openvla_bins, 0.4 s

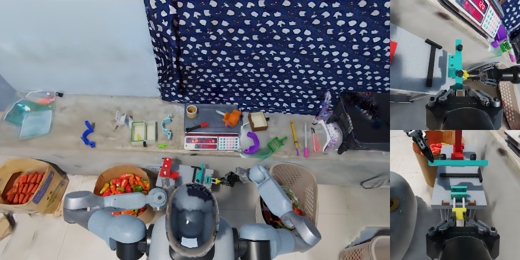R 151 323 1453, -64 31 70, 16 -84 51, 16. L 13 328 1365, 68 -2 74, 71 -26 -66, 17. Camera 1334, 0 -52 -85

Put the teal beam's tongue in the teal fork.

128 128 128 128 128 128 0 151 128 120 118 176 101 0
